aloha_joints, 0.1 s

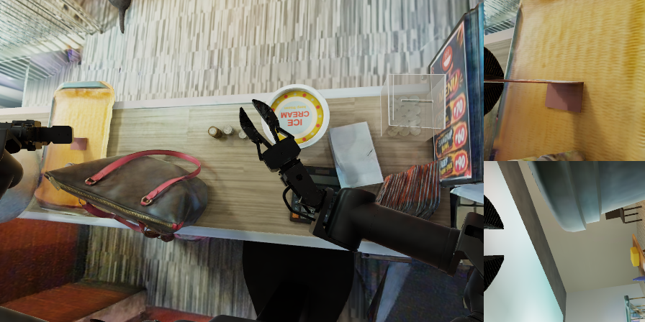R joints -62 -54 96 -119 118 27 35, 512 -12 199, 82 56 8, -57 81 18, 26. L joints -144 67 -163 -83 -7 16 -62, 478 679 149, 16 53 -83, -98 2 -18, 3. Camera 306 -204 844, 12 30 -95, 3 -95 -30
[-2.519, 1.165, -2.837, -1.452, -0.116, 0.281, -1.077, 0.03, -1.080, -0.936, 1.674, -2.080, 2.063, 0.478, 0.609, 0.25]

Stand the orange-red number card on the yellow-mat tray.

[-2.519, 1.166, -2.835, -1.452, -0.118, 0.281, -1.079, 0.34, -1.080, -0.936, 1.674, -2.080, 2.063, 0.478, 0.609, 0.25]
